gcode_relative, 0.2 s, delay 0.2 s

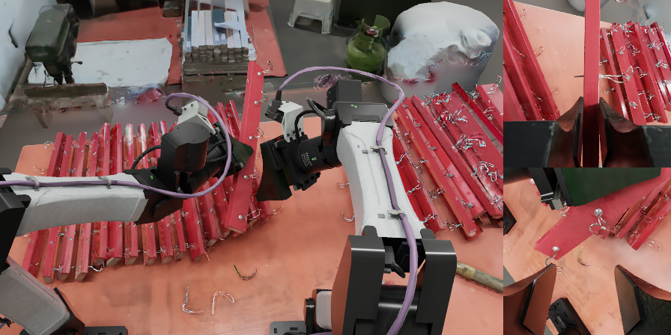R 225 -142 202, 26 72 -64, 69 -60 -40, 64. L 333 -93 187, 83 -49 -26, -23 -73 64, 15. Camera -182 -95 764, 63 -2 -78, -3 -100 0

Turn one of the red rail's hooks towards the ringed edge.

T1 G91 G1 X-6.2 Y0.0 Z-2.2 A2.9 B16.4 C-13.1 S63.7
T2 G91 G1 X6.3 Y0.2 Z1.8 A0.0 B-0.3 C0.5 S0.0
